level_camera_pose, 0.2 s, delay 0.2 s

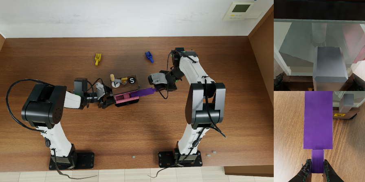R 117 766 375, -49 86 -11, -25 -2 97, 13. L -110 837 364, 90 36 23, 25 0 -97, 64. Camera 878, 1 90 43, 100 -2 0
R529692344451586489475498597013 L473709341590536523525500403064

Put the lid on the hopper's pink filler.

R519692341450586488475499597000 L473709341590536523525500403023
